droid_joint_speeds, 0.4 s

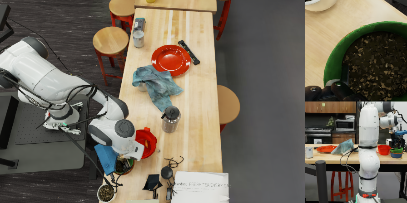R joints -96 0 58 -120 -14 117 -56, 387 -365 69, -18 -15 -97, -41 91 -6, 74. Camera 527 -544 1040, 3 45 -89, 100 -8 0

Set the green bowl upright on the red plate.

[0.07, -0.01, -0.01, 0.08, -0.25, -0.20, 0.10, 0.00]
